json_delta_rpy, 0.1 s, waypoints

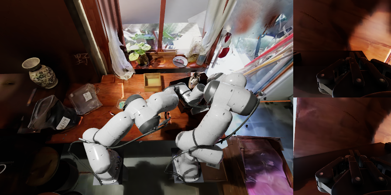R 415 -486 68, -8 39 -92, -26 88 40, 11. L 371 -344 66, 4 4 -100, -30 95 2, 10. Camera -198 0 1203, 52 0 -85, -2 -100 -1

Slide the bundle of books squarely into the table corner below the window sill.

{"right": {"position": {"x": 28.1, "y": 13.7, "z": 13.0}, "rotation": {"roll": -0.9, "pitch": -2.4, "yaw": -1.5}}, "left": {"position": {"x": 38.6, "y": 15.8, "z": 12.8}, "rotation": {"roll": -1.1, "pitch": -2.4, "yaw": -1.5}}}
